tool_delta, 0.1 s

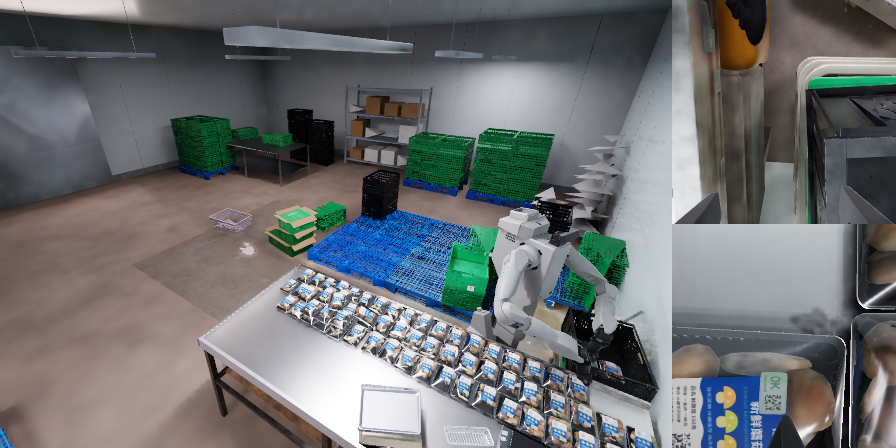R 1402 1605 1176, 35 91 -21, -53 1 -85, 0. L 1516 1612 1358, -16 98 8, 53 2 84, 53. Base. Camera 1727, 0 45 89, 100 0 0

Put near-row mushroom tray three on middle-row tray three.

R492519503500501500500 L495480499501500499501
